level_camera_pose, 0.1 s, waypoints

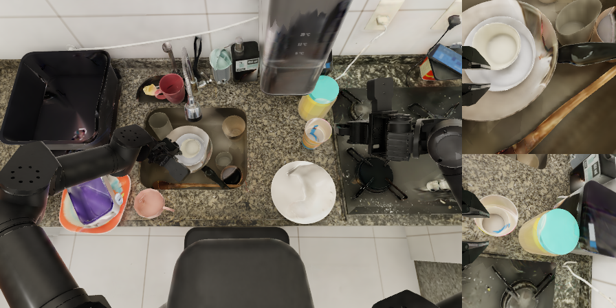R 307 733 331, -19 85 50, 98 13 15, 29. L -226 966 332, 19 96 22, -66 29 -69, 17. Camera 1048, -2 94 33, 100 2 0
R577683333481585550598513515029 L444742333519596522434529431017

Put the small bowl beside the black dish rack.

R577683333480585549598514515030 L446741333520595525437532429026
